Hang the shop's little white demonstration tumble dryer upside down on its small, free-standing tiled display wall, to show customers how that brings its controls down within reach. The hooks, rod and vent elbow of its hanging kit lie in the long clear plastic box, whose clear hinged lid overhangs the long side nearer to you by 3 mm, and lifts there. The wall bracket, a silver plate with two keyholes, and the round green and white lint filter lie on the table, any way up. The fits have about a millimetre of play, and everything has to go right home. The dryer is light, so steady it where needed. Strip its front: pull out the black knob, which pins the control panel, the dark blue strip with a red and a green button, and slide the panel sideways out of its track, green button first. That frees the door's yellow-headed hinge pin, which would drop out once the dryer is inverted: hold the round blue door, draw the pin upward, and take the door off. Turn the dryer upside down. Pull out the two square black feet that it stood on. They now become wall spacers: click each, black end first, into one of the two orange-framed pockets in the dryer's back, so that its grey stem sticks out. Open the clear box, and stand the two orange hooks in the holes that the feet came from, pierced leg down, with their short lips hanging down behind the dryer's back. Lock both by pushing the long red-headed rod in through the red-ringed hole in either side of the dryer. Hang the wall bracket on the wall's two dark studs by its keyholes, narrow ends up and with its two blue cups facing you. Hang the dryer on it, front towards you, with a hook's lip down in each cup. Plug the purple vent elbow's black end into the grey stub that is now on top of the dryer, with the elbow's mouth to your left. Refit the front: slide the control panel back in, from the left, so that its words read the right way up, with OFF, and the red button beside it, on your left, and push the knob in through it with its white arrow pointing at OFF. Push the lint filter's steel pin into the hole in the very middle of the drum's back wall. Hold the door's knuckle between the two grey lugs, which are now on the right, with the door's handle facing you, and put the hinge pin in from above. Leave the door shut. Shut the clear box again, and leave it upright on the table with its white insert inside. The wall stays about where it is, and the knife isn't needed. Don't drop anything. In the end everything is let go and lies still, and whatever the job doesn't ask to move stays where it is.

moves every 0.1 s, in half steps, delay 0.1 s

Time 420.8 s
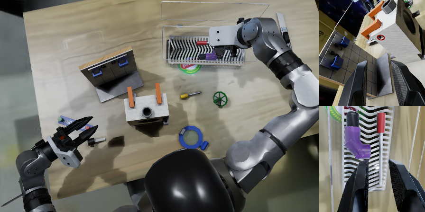C580 R540713331470593521496476597022e571659280 L454698273579520558530570435026e434682210

R500502504501500496500 L491496496504496495500
R500502504 L491496496504498495500
R503502503 L490496498504498495500
R503502503 L490496498505496493500
